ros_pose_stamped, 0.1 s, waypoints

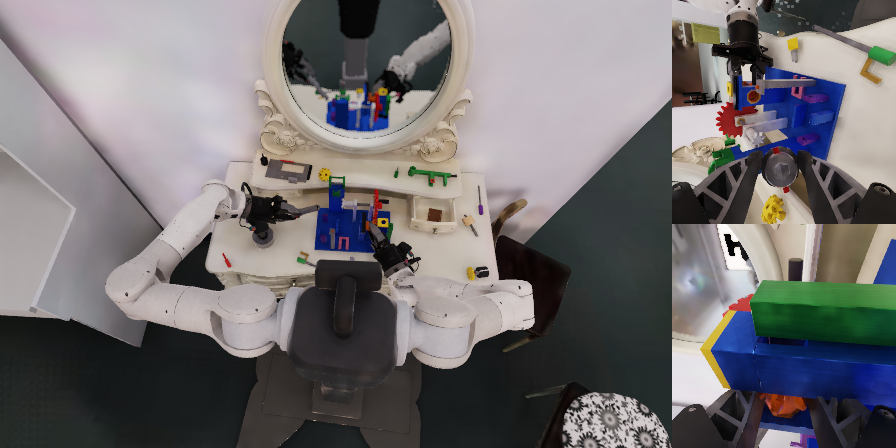R 402 -70 93, 85 50 12, 13 2 -99, 30. L 397 170 165, 17 -80 -58, -9 57 -82, 31. Camera -199 12 1242, 47 2 -88, 6 -100 1
right_pose: {position: {x: 0.4017, y: -0.0696, z: 0.0930}, orientation: {x: -0.583, y: 0.314, z: -0.387, w: 0.641}}
right_gripper: {position: 0.0295}
left_pose: {position: {x: 0.3971, y: 0.1698, z: 0.1649}, orientation: {x: -0.082, y: 0.884, z: -0.456, w: 0.056}}
left_gripper: {position: 0.0308}

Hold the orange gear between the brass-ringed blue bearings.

right_pose: {position: {x: 0.4022, y: -0.0696, z: 0.0936}, orientation: {x: -0.583, y: 0.315, z: -0.389, w: 0.641}}
right_gripper: {position: 0.0000}
left_pose: {position: {x: 0.4001, y: 0.1495, z: 0.1514}, orientation: {x: 0.015, y: 0.860, z: -0.506, w: 0.053}}
left_gripper: {position: 0.0000}
